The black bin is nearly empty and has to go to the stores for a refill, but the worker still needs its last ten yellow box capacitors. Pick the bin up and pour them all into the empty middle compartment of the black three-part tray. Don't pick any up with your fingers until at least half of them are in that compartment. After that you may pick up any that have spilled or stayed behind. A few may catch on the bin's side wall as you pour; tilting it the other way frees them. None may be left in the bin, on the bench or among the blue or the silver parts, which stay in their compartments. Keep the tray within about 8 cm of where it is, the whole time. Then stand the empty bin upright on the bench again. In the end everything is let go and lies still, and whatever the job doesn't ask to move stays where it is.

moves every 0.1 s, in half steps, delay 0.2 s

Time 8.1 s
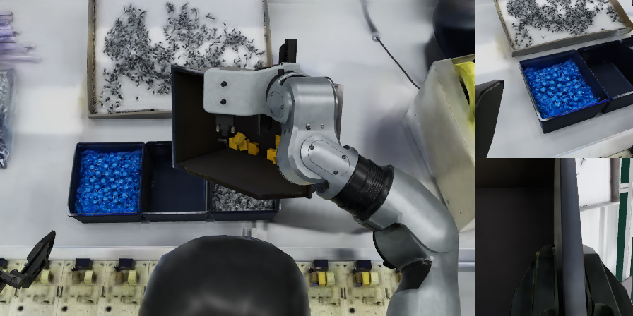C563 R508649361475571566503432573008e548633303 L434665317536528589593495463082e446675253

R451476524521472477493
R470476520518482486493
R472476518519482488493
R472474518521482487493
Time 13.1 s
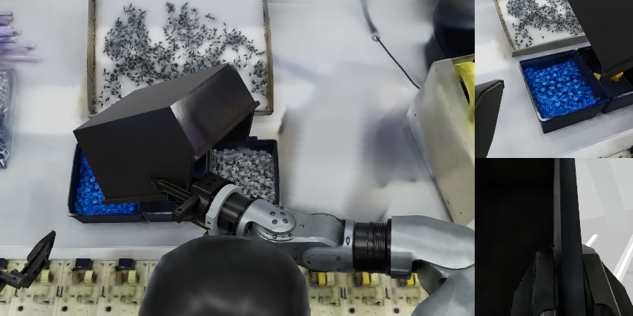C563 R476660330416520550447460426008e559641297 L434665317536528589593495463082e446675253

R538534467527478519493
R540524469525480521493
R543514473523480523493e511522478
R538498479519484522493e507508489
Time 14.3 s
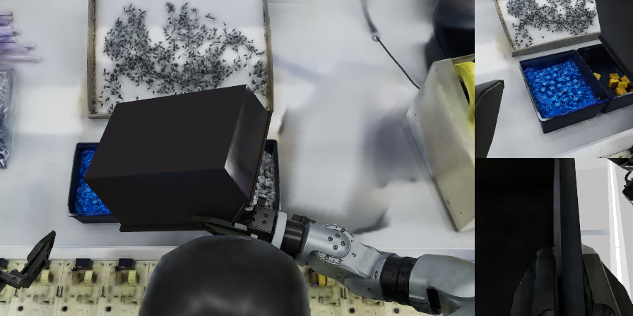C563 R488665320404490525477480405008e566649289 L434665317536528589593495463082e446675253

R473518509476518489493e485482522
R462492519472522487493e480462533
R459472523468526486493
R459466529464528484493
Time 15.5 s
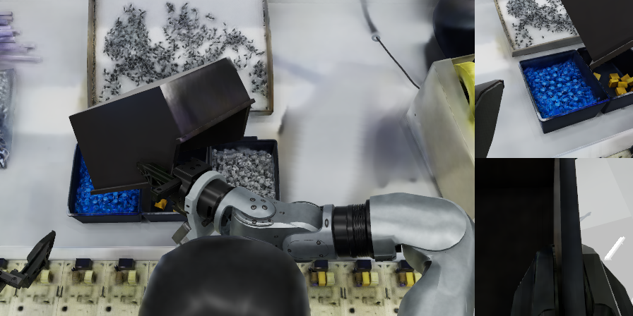C563 R471655336423529557437450440008e552632302 L434665317536528589593495463082e446675253

R504478566466536504493
R512480567468538506493
R514482565469538508493
R522484562469538512493
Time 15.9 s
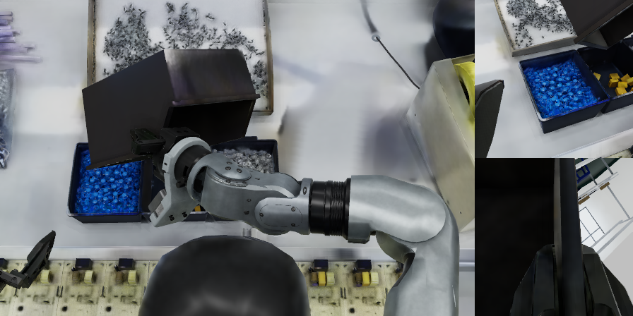C563 R470652346435542564428441465008e545628303 L434665317536528589593495463082e446675253

R526486559471538512493
R533486556471538514493
R535484552474538515493
R542482547476538517493
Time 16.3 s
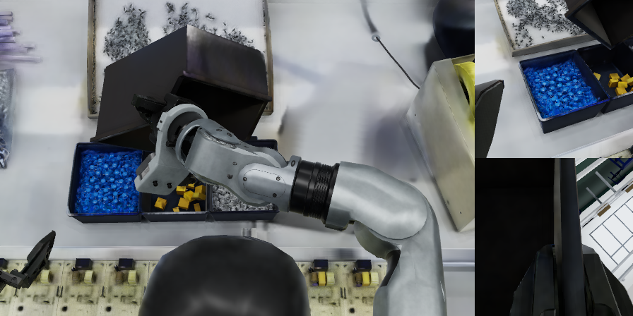C563 R473650355447550568426433492008e540627304 L434665317536528589593495463082e446675253

R541482539478536517493
R531484526485526512493
R527488519487520510493
R524490515489518509493
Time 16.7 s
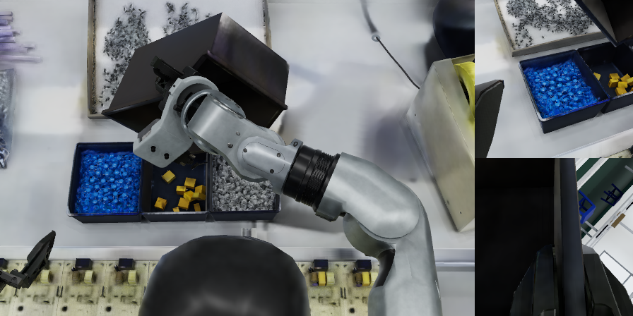C563 R479649362457556571433428517008e538626304 L434665317536528589593495463082e446675253

R524490515489520509493
R522490513493518509493
R517490510495512507493
R515492506495510507493
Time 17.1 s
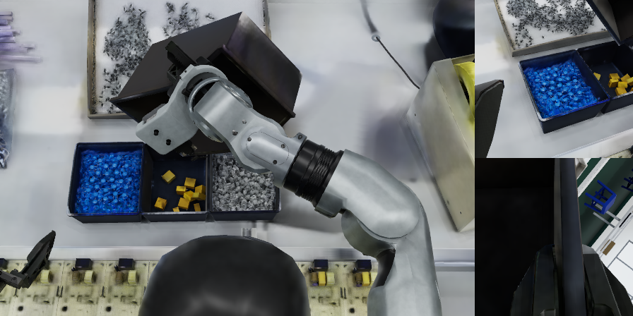C563 R483648365463559571439426529008e538626304 L434665317536528589593495463082e446675253

R517494508495512507493
R519494508495514507493
R519496508495512507493
R515498504497506504493
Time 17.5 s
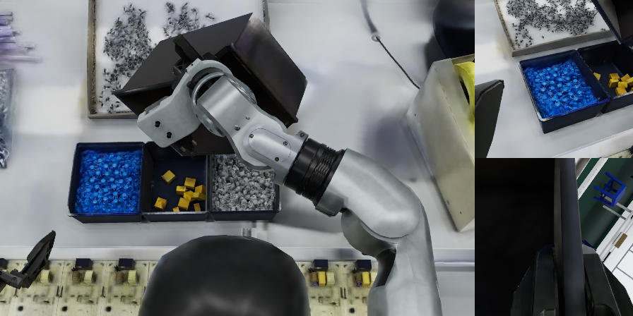C563 R485647366465560572443425535008e538626304 L434665317536528589593495463082e446675253

R509498505
R506502503
R504504501
R502504500
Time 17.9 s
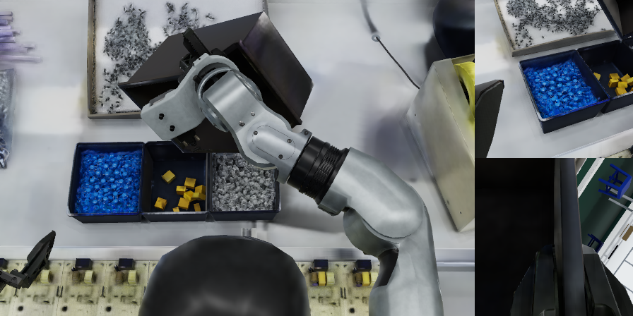C563 R487646367466560573447424538008e539625304 L434665317536528589593495463082e446675253

R504504501
R504504501
R502504502
R502504502
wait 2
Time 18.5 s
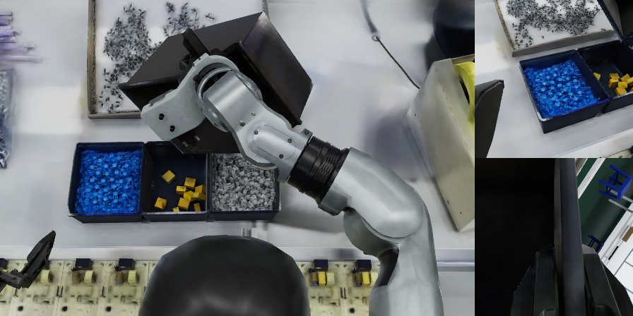C563 R487646367466560572447424538008e539625304 L434665317536528589593495463082e446675253

hold
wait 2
R508500497497508506493
R516500496496514515493
R528500495493522525493
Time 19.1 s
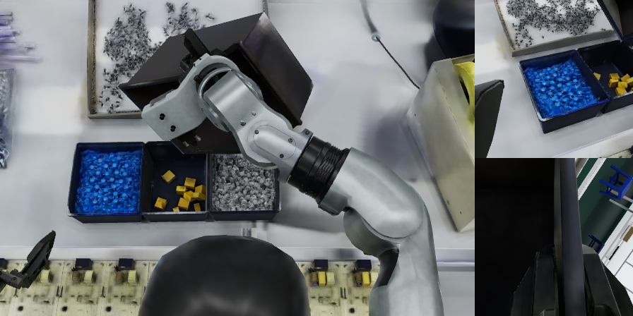C563 R487646367466560572447424538008e539626304 L434665317536528589593495463082e446675253

R531498492492524533493
R539496489493526537493
R543494489493526537493
R547492486495526537493
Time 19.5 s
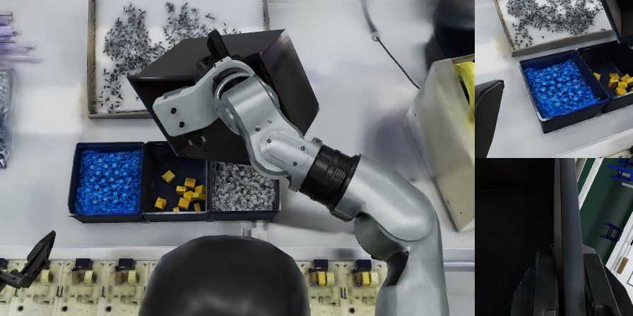C563 R492648367468559574462421547008e542628304 L434665317536528589593495463082e446675253

R549492486495526537493
R555492485495526537493
R557492485495526537493
R561492484495526539493
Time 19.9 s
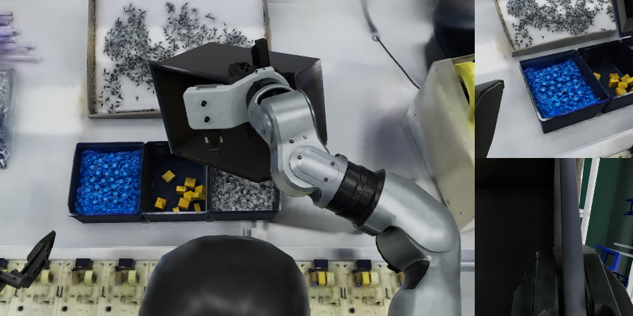C563 R503649365469557576492419558008e550634302 L434665317536528589593495463082e446675253

R561494484495524539493
R563494484497524539493
R565494484496524537493
R566494484496526537493
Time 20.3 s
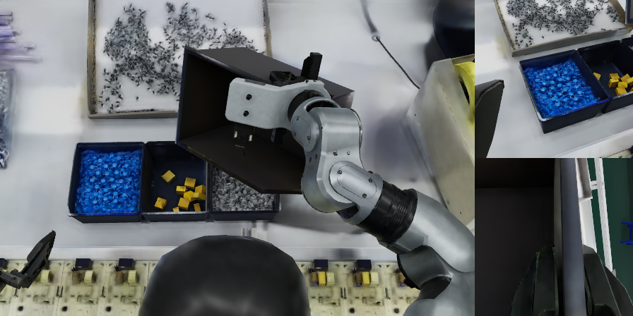C563 R515650363471555578518423561008e556639299 L434665317536528589593495463082e446675253

R568496483496526537493
R571500485496526537493
R571502485496524537493
R569504485496524537493
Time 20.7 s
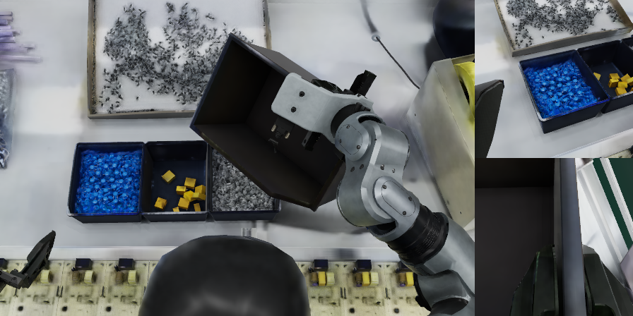C563 R528652360474553581545433559008e562646293 L434665317536528589593495463082e446675253

R569506485496524537493
R569512485496524537493
R565516486496524537493
R561522486494524535493
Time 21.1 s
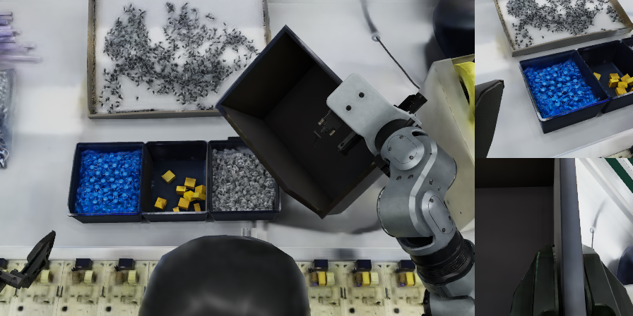C563 R544656358478551583572451550008e566652287 L434665317536528589593495463082e446675253

R561528486494524535493
R559540487494524535493
R555544487494524535493
R549548490494522535493
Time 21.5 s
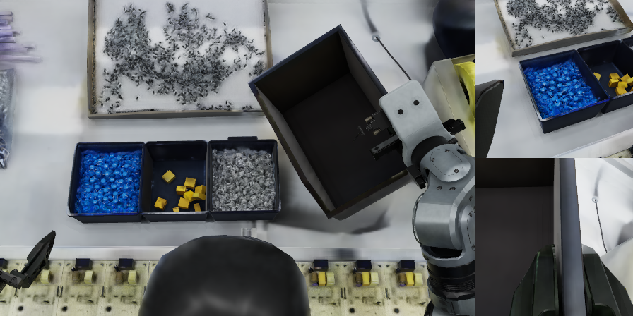C563 R557661355482551584588471537008e566658281 L434665317536528589593495463082e446675253

R545552490494522533493
R524536495499512522493
R514540496500508516493
R512550497500506516493
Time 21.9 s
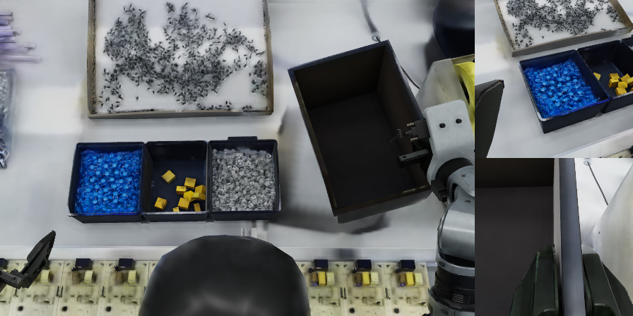C563 R567671353486552584598493520008e564663278 L434665317536528589593495463082e446675253

R508548497498504514493
R506550499501500510493
R498554502503496506493
R494560501503496506493
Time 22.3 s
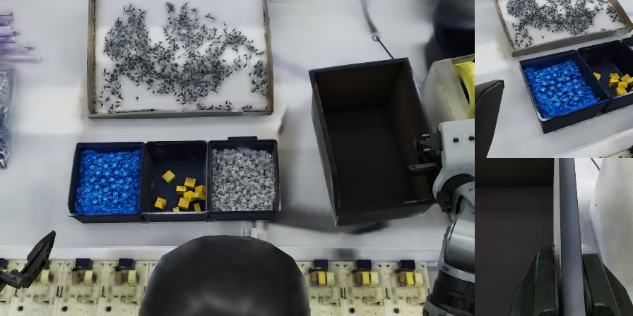C563 R572681352489553584599503511008e561666275 L434665317536528589593495463082e446675253

R492536503504494501493
R486526504506492499493
R484524504506492499493
R482524504504492500493
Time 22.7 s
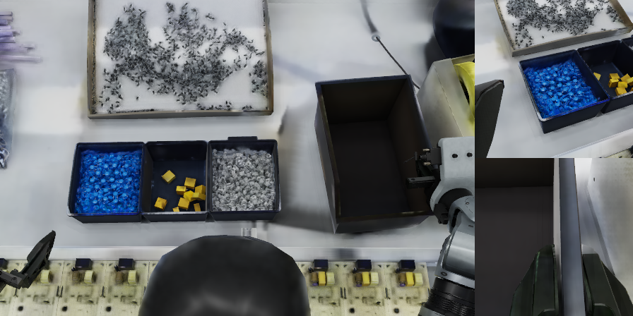C563 R574691351489553584599507508008e559668273 L434665317536528589593495463082e446675253

R482518504504490500493
R482512504506490499493
R480510504506490499493
R480504504506492499493
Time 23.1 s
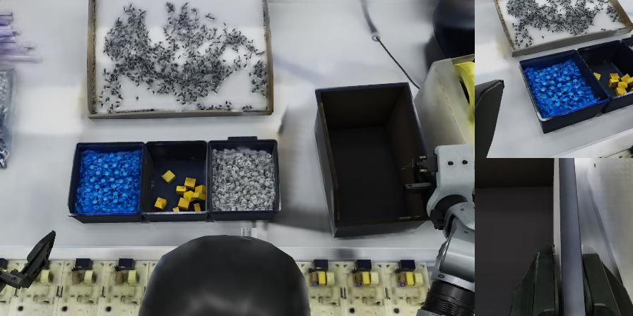C563 R575696351490553584599507508008e558669273 L434665317536528589593495463082e446675253

R480504504504492500493
R480504504504490500493
R482506504504490500493
R480506502502492500493
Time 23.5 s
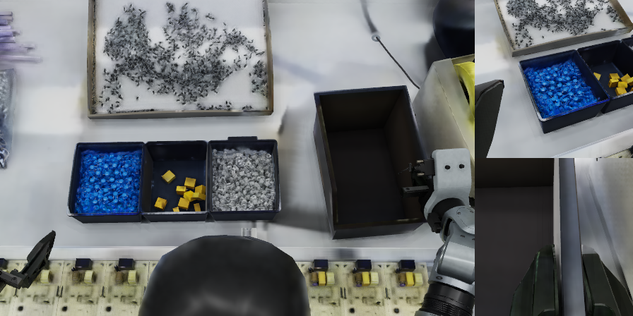C563 R574699352489552585599506509008e558669272 L434665317536528589593495463082e446675253

R480502500500492500493
R480502500500492500493
R480502500500492500493
R480502500500492500493
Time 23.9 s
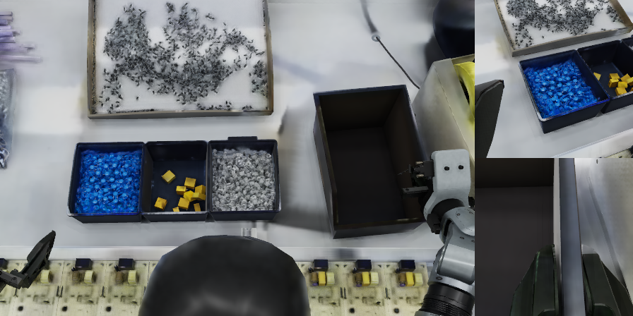C563 R575699352489551585599506509008e558669272 L434665317536528589593495463082e446675253

R480502500500492500493
R482502500500494500493
R486500498
R492500497
hold
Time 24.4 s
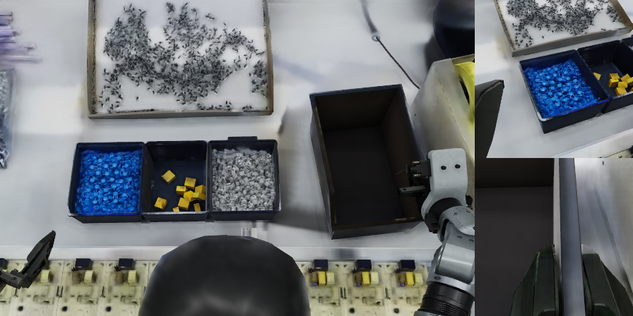C563 R573699352488551585599505511008e558669272 L434665317536528589593495463082e446675253

hold
R500500500498498502534
R500502500498500502534
R504502500500500500525
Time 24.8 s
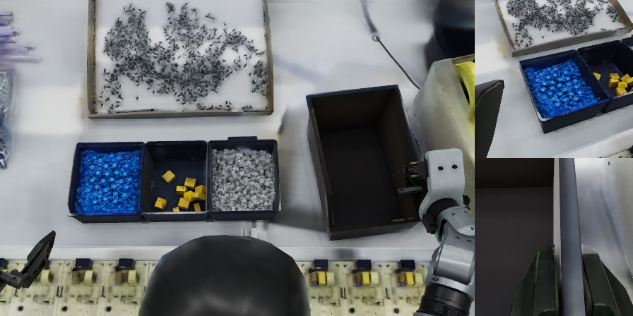C563 R572699352486551585599506512012e558670272 L434665317536528589593495463082e446675253

R504496503502502498506
R502496502
R504498501
hold
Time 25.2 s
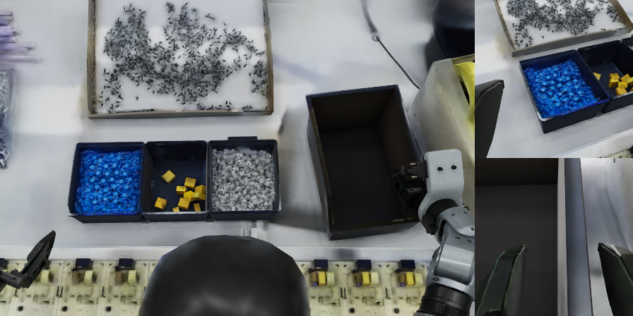C563 R572699352486551585599507513040e558670272 L434665317536528589593495463082e446675253

R504484485
R506470469
R509442446
R510422434
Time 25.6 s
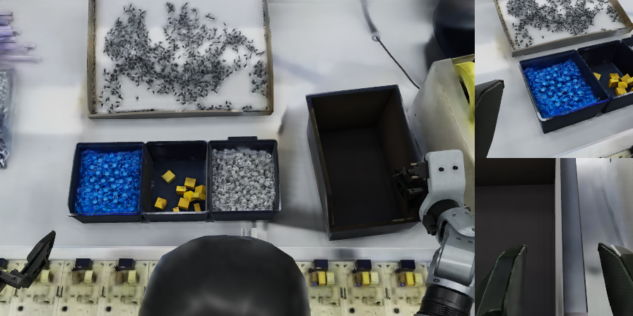C563 R572699351486551585599506512040e558670272 L434665317536528589593495463082e446675253

R508408435
R505404441
R502438464
R500476480
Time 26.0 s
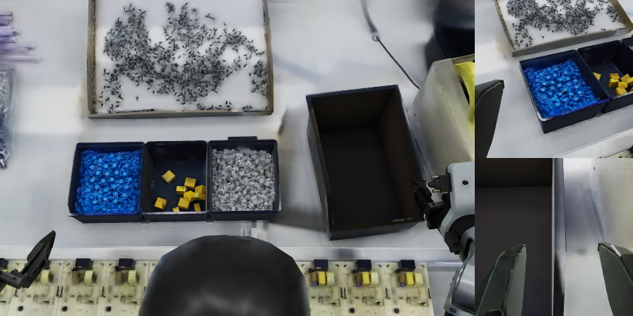C563 R574685340487551585599505512040e561670264 L434665317536528589593495463082e446675253

R501502492
R503504494
R503504494
R503504494
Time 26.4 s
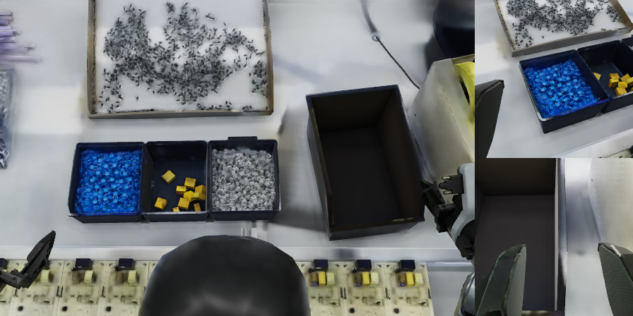C563 R574679338486550585599506513040e563669263 L434665317536528589593495463082e446675253

R503504496
R502502498
hold
hold
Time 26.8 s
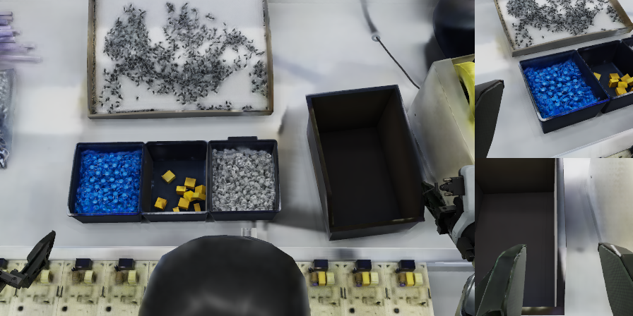C563 R575679337487551585599506512040e563669262 L434665317536528589593495463082e446675253

hold
hold
hold
hold
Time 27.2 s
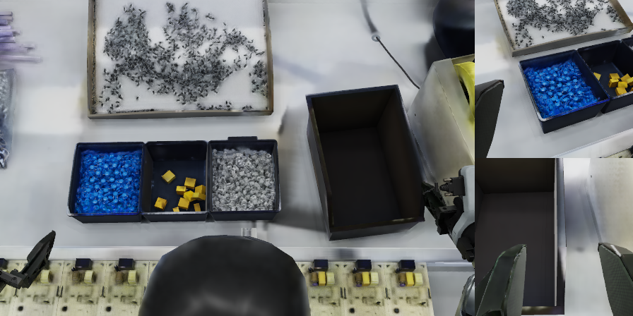C563 R575679337487551585599506512040e563669262 L434665317536528589593495463082e446675253

hold
hold
hold
hold
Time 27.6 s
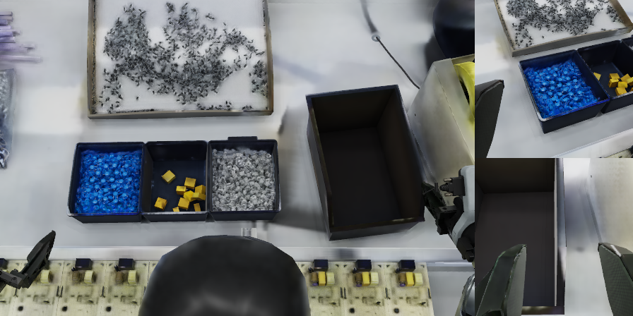C563 R575679337487551585599506512040e563669262 L434665317536528589593495463082e446675253

hold
hold
hold
hold
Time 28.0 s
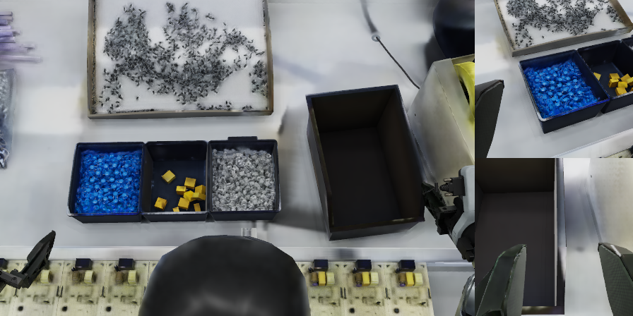C563 R575679337487551585599506512040e563669262 L434665317536528589593495463082e446675253

done
